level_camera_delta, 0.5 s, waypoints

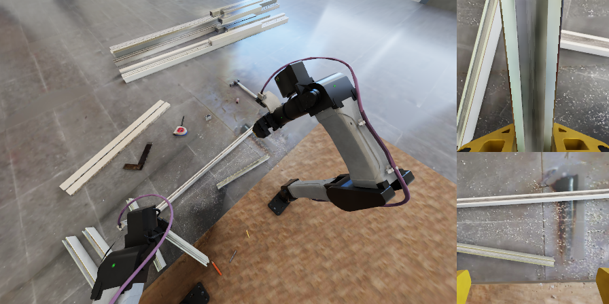R 146 415 326, -29 90 33, 75 0 66, 92. L -270 576 -37, -33 92 20, 56 2 83, 18. Camera 729, 0 90 44, 100 0 0

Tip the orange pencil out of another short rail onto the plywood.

R500500499500500500501 L495488502504498503482
